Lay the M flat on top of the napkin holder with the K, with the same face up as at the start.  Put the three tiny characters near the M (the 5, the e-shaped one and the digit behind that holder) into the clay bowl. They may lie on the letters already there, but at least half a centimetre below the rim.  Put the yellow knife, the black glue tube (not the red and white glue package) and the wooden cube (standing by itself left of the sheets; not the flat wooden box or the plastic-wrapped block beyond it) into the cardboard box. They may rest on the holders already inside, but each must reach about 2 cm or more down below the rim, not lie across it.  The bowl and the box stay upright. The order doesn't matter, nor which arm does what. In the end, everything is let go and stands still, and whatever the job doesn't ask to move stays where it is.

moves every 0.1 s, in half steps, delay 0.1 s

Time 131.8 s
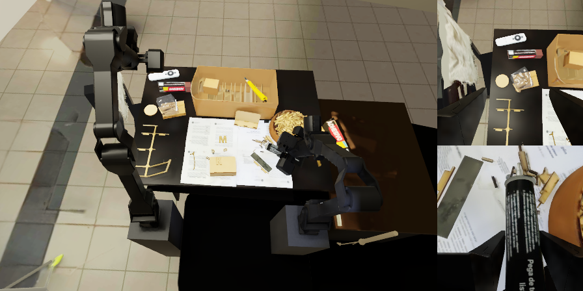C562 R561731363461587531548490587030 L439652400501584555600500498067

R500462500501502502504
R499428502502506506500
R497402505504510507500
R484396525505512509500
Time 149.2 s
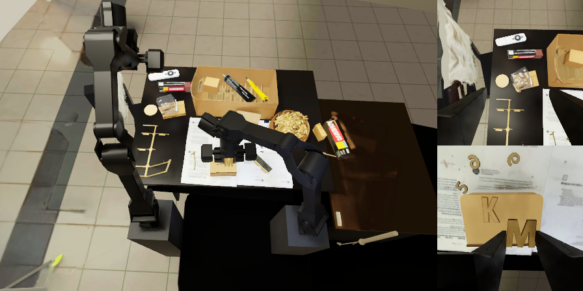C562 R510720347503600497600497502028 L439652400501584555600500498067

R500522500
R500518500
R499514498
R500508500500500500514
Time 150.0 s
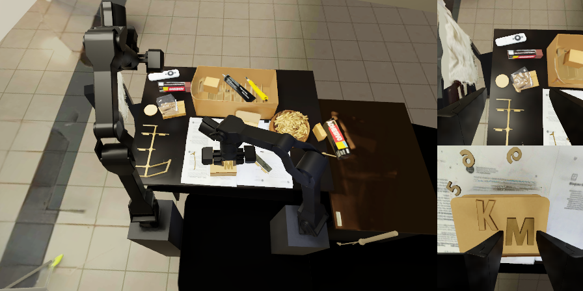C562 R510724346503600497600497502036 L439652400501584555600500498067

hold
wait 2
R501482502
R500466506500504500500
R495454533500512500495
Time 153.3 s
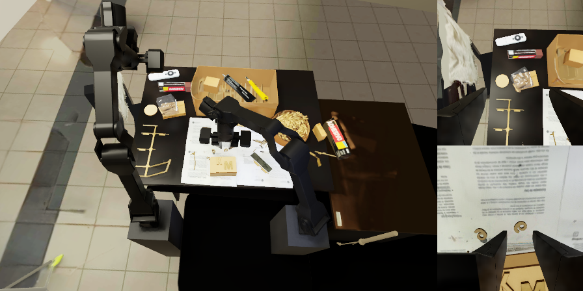C562 R508728366503600496599497489027 L439652400501584555600500498067

R502520501
R502518499
R501514498
R500510500500500500495
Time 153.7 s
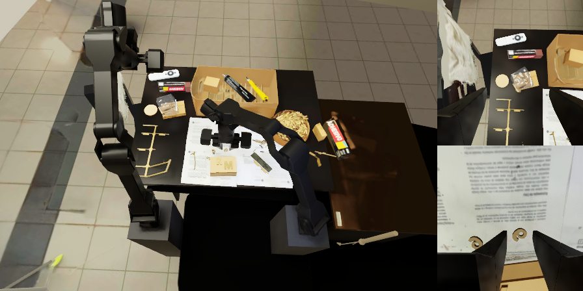C562 R508731366503600496599497489027 L439652400501584555600500498067

R500504500500500500495
R501502498500500500495
R501502498500500500495
R500502500500500500495
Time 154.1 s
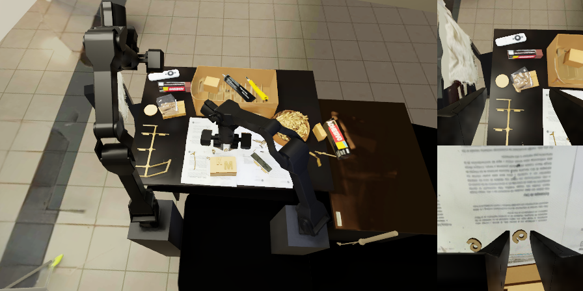C562 R509732366502600496599497489018 L439652400501584555600500498067

R500500500500500500495
R501498502500502500495
R500502500498500499495
R500500500500500500495
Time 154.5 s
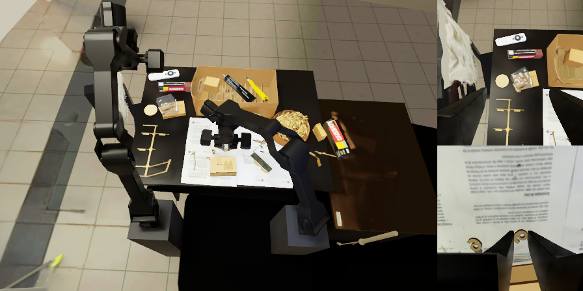C562 R508732366502600496599497489013 L439652400501584555600500498067

R502500499500500500495
R500500500500500500508
hold
hold
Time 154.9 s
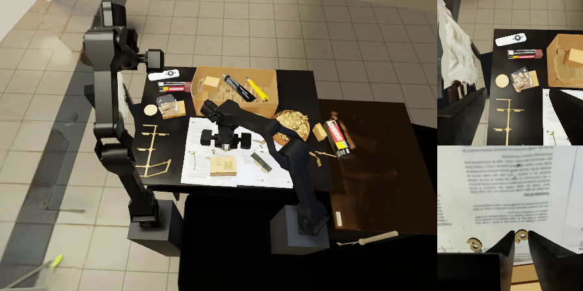C562 R508732366502600496599497489012 L439652400501584555600500498067

R502486499
R500468500500502500500
R527456507502514501500
R557452511502524501500
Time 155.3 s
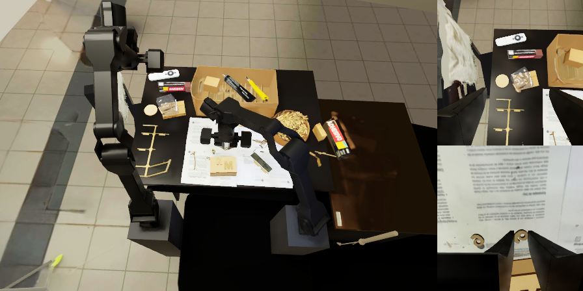C562 R509728367502600496599497487012 L439652400501584555600500498067

R575450516502530501500
R577448516504530501500
R577448516504532501500
R577448516504532501500
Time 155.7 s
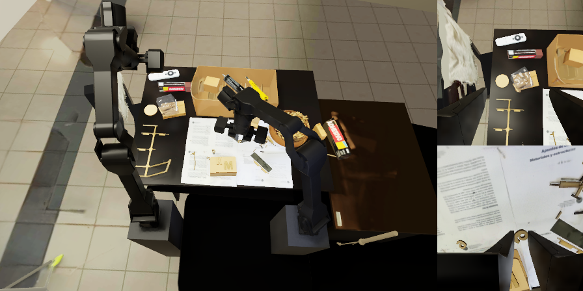C562 R523718370501600498595498467012 L439652400501584555600500498067

R573450515502530501500
R568454512502528501500
R540474508502516501500
R511490503
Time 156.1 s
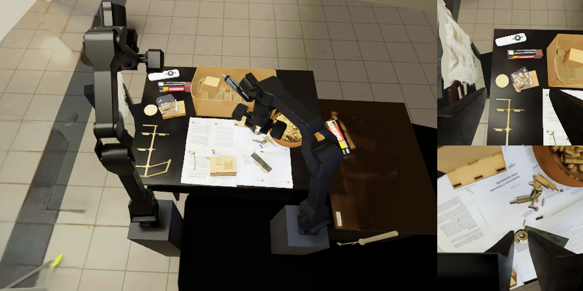C562 R537708373501600500586500449012 L439652400501584555600500498067

hold
hold
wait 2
R517506508500504500500
R561518526500514500500
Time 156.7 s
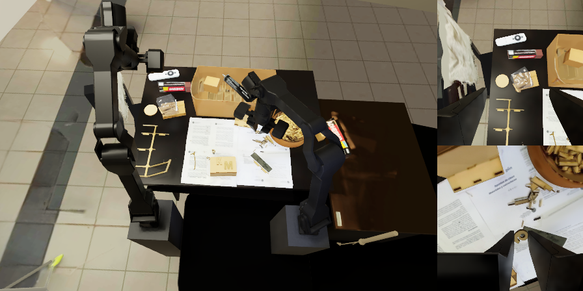C562 R538708373500600501585500448012 L439652400501584555600500498067

R616534542502526501500
R654542544505536503500
R664544529504536501500
R644538511504532501500
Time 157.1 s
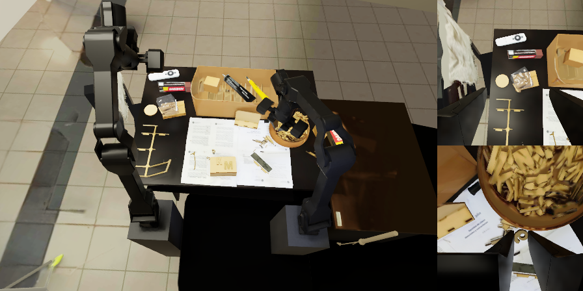C562 R561715380500600503574502433012 L439652400501584555600500498067

R594526501502520501500
R539512497500508500500
R506500500
hold
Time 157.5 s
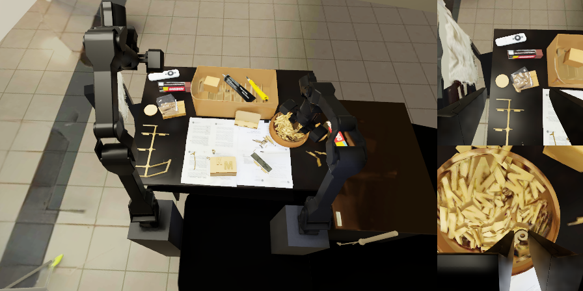C562 R577719381499600504565503424012 L439652400501584555600500498067

hold
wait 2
R500510500
R500520500
R500526500
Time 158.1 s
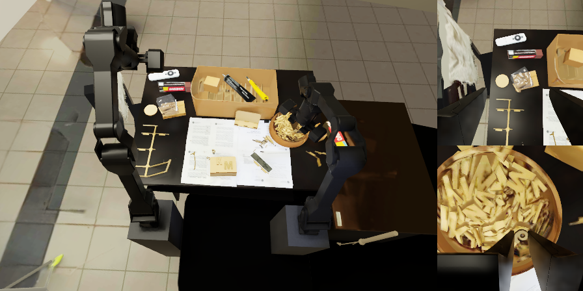C562 R577720381499600504565504424012 L439652400501584555600500498067

R499524498
R500518500
R499516498
R499510498500500500515
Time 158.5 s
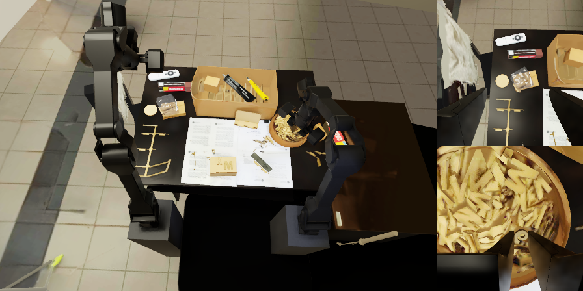C562 R577724381499600504565504424012 L439652400501584555600500498067

R499504498500500500515
R498500501500500500508
hold
hold
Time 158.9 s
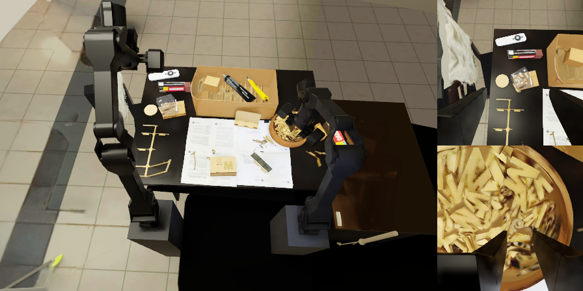C562 R577725380499600504565504424026 L439652400501584555600500498067

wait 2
R500484500
R501470498
R474458495500486500500
R446454492500474500500
